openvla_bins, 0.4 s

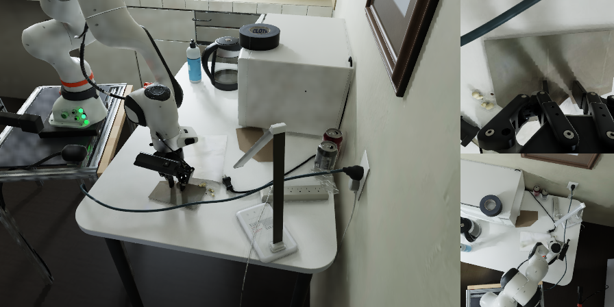R -175 106 1086, 3 79 61, -91 -23 35, 39. Camera 795, 0 -76 -64

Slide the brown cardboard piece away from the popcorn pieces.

120 117 140 128 140 137 115
